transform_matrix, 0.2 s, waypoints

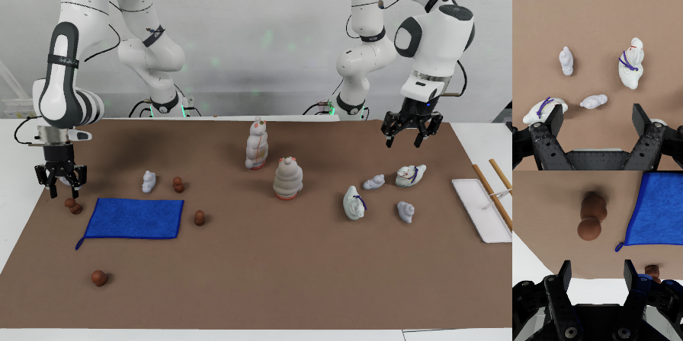R 557 -614 98, 64 -3 -77, 2 100 -2, 63. L 492 395 261, 25 0 -97, 0 -100 0, 79. Camera 1036 -40 875, -59 2 -80, 1 100 2
right matrix: -0.767 0.017 0.642 0.557 0.001 1.000 -0.026 -0.614 -0.642 -0.020 -0.766 0.098; gripper: 0.063
left matrix: 0.968 -0.005 0.250 0.492 -0.005 -1.000 -0.002 0.395 0.250 0.000 -0.968 0.261; gripper: 0.079

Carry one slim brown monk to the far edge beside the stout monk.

right matrix: -0.746 0.010 0.666 0.542 0.012 1.000 -0.002 -0.617 -0.666 0.007 -0.746 0.111
left matrix: 0.968 -0.006 0.251 0.492 -0.006 -1.000 -0.002 0.395 0.251 0.000 -0.968 0.261
